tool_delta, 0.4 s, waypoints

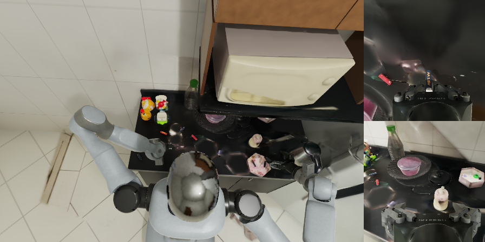R 518 1022 377, -28 61 74, 94 3 33, 102. L -52 1200 498, 23 86 46, -97 25 2, 13. Camera 1262, 2 87 49, 100 -2 0

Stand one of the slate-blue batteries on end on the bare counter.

L536451516493490544487
